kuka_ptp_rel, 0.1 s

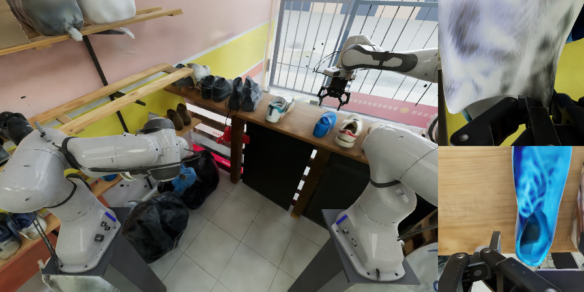R joints 114 -70 -100 -94 -61 95 -122, 617 -562 128, -16 11 -98, -59 -81 1, 88. L joints -70 97 47 -114 -148 187 38, 487 662 -61, 44 75 -49, -80 58 16, 13. Camera -331 -22 720, 74 5 -67, 3 -100 -4

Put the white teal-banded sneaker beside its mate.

R: GRIP(88.7)
L: PTP_REL {A1 0.19, A2 -0.20, A3 -0.03, A4 -0.06, A5 0.21, A6 -0.12, A7 -0.03}
L: GRIP(0.3)
